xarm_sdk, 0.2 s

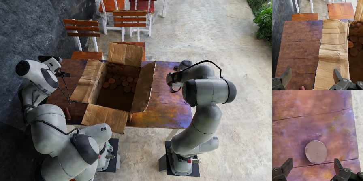R 531 -293 68, 10 -3 -99, -14 -99 1, 85. L 379 526 389, 49 -1 -87, -2 -100 0, 87. Camera -188 20 1242, 49 2 -87, 5 -100 0
right.set_servo_cartesian([530.9, -293.0, 67.6, 179.2, -5.8, -7.9])
right.set_gripper_position(823)
left.set_servo_cartesian([379.1, 525.8, 389.2, 180.0, -29.6, -1.3])
left.set_gripper_position(839)

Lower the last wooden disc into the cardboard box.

right.set_servo_cartesian([535.0, -294.4, 42.0, 180.1, -5.7, -8.7])
right.set_gripper_position(828)
left.set_servo_cartesian([379.1, 525.8, 389.1, 180.0, -29.6, -1.3])
left.set_gripper_position(843)
